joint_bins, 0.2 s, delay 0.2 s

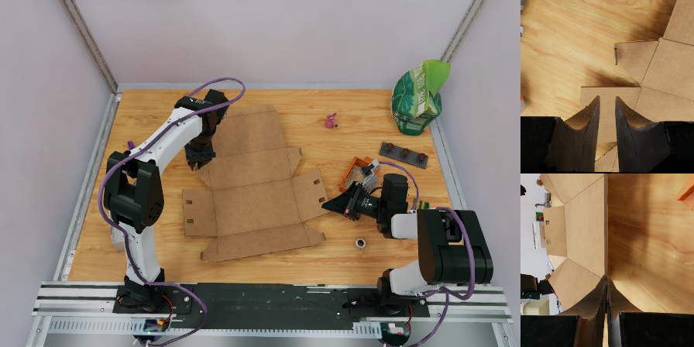R joints -2 85 17 29 -52 38, 257 -165 48, 50 77 -39, 8 -50 -86, 3. L joints -22 113 97 -70 -23 -37, 354 217 109, 19 34 -92, 31 -91 -27, 14. Camera -162 10 956, 50 2 -87, 1 -100 -1

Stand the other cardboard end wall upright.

128 128 128 128 128 128 0 142 123 121 127 155 144 59
